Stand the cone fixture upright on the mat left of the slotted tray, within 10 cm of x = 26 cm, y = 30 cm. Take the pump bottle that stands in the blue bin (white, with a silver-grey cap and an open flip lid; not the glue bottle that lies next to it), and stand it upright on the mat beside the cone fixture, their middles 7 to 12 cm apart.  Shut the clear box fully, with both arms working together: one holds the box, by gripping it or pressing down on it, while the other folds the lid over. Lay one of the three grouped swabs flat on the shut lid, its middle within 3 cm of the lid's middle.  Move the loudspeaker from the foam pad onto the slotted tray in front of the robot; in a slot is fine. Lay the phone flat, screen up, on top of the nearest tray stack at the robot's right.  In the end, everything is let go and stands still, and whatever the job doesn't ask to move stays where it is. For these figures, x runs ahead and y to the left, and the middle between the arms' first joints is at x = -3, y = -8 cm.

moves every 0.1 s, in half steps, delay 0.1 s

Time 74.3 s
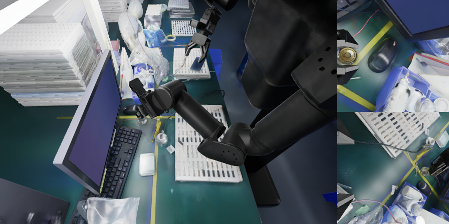C553 R532625431464585461427500569081e617529478 L466658368462582543575500566027e554612305

L501502499501500499477
L501502499500500500477
L501502501500500500477
L503478500
L503454500
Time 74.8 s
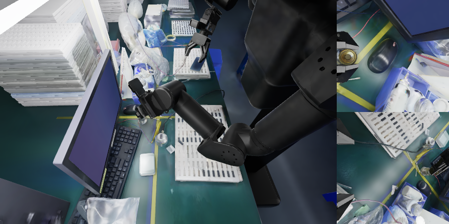C553 R532625431464585461427500569081e617529478 L467658368463582543575500566025e553611304

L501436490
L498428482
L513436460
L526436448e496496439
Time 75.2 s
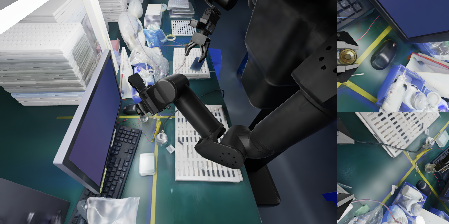C553 R532625431464585461427500569081e617529478 L470649364464583543575499566025e552611301

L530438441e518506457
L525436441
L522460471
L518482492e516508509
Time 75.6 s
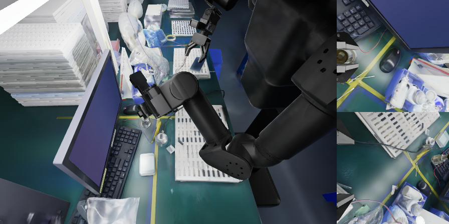C553 R532625431464585461427500569081e617529478 L474638353462582542575500566016e555612295

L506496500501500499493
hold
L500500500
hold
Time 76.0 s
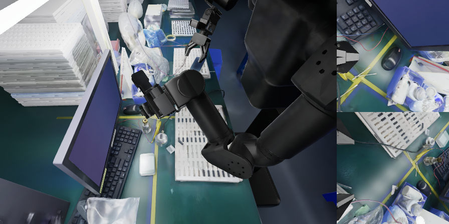C553 R532625431464585461427500569081e617529478 L476637353463582543575500566000e558613297

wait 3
L500504500502492504540
L499512499504486507540
L506522500507480507533
L504524496509474508514
L507518498507482504500
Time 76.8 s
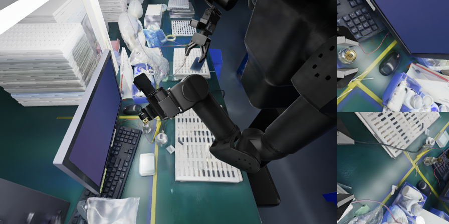C553 R532625431464585461427500569081e617529478 L475640352453579541567502574039e566616302

L506516497507484504500
L500512497506484508500
L504512496506486505500
L504510496504488504500
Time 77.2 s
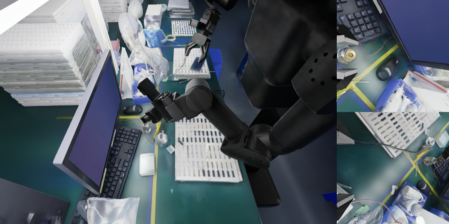C553 R532625431464585461427500569081e617529478 L476643352445575538558501582042e575617306

L501508496503488506500
L501510499504488504500
L501512496504486504500
L501508496503490503500
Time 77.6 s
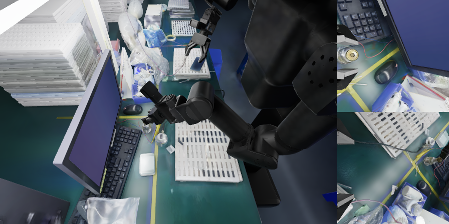C553 R532625431464585461427500569081e617529478 L476645352440572535550500586042e579618306

L501504499
hold
hold
hold
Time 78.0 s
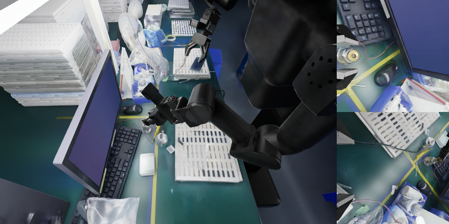C553 R532625431464585461427500569081e617529478 L476646351438571534548500588042e581618306

hold
L494512500
L492526503
L497526500
L497522500e494500480
L493522502e488500475
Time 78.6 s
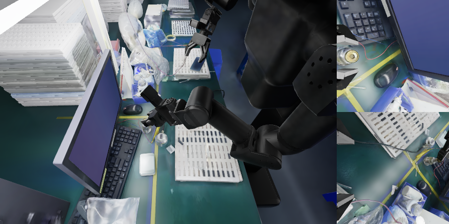C553 R532625431464585461427500569081e617529478 L475649352438570534548499588042e581618305

L490522499
L494514500
L497510500
L496510502e488500475
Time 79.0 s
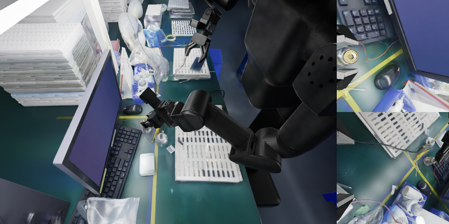C553 R532625431464585461427500569081e617529478 L473653352438571534548500588042e579618303

L494512503e483500471
L491512497
L493512502
L497512500
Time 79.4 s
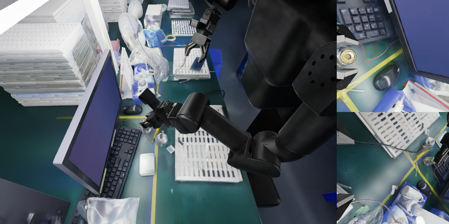C553 R532625431464585461427500569081e617529478 L472654353438571534548499588042e577618299

L500506500e492498482
Le492498482
L498502496
hold
